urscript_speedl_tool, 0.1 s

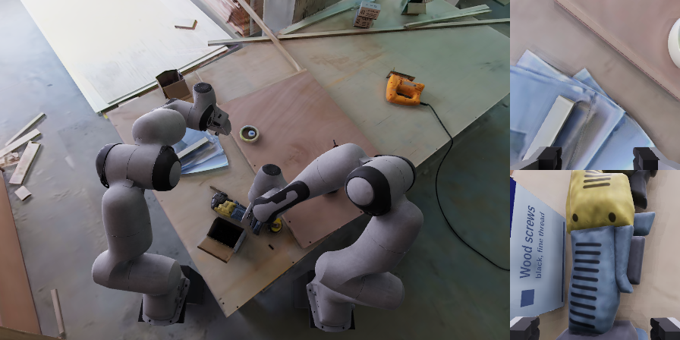R 7 1144 376, -25 93 -27, 38 35 85, 76. L -184 1067 746, -1 100 0, 93 1 -38, 50. Camera 1224, 2 89 45, 100 -2 0

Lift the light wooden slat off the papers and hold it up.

speedl(in_tool([0.002, 0.000, 0.042, 0.00, 0.00, 0.00]), a=5) # right
rq_move(1) # right
speedl(in_tool([-0.092, -0.072, 0.016, 0.02, 0.03, 0.22]), a=5) # left
rq_move(86) # left
